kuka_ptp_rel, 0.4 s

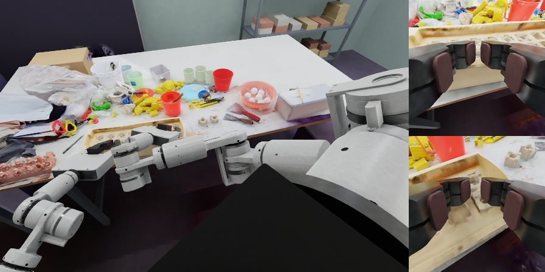R joints 144 -98 13 60 4 -109 -64, 663 -382 75, 46 -63 -62, -85 -53 -9, 27. L joints -115 -98 146 -74 2 35 -23, 750 -120 103, 63 -62 -47, -70 -72 1, 22. Torso joints 328. Base. Head -42 48. Camera 45 -42 785, 50 -45 -74, -67 -74 -1

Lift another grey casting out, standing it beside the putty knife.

R: PTP_REL {A1 0.17, A2 0.17, A3 0.07, A4 -0.01, A5 0.32, A6 0.20, A7 0.08}
R: GRIP(21.8)
L: GRIP(21.5)
